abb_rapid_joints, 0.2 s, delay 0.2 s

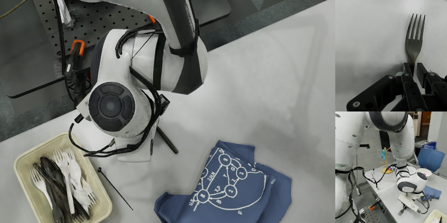R joints -10 30 5 -144 26 161 -51, 377 -13 21, -18 21 -96, -32 91 26, 16. Camera 628 -82 808, -31 14 -94, 41 91 0
MoveAbsJ [-9.9,30.0,5.4,-143.8,26.3,160.8,-50.6], vmax, fine, tool0;
g_MoveTo 16.4;

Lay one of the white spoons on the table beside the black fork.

MoveAbsJ [-9.6,26.1,3.9,-144.6,24.8,157.5,-49.9], vmax, fine, tool0;
g_MoveTo 15.7;
